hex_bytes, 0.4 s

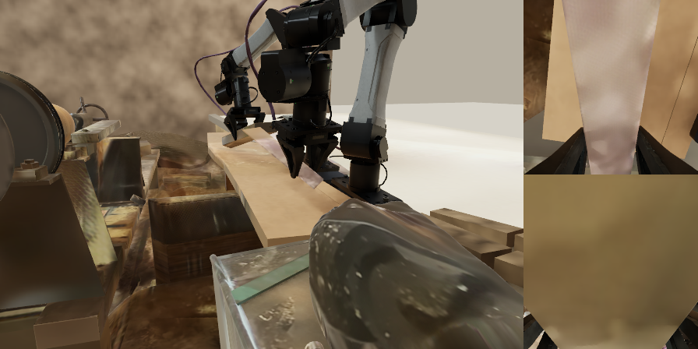R -50 156 1093, 13 91 -39, 93 2 36, 74. L 77 148 596, -4 98 19, 91 -4 40, 37. Camera 263, 0 25 97, 100 1 0

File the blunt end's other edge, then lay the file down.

8008008008008008009FAA5881281D80292787BFFF
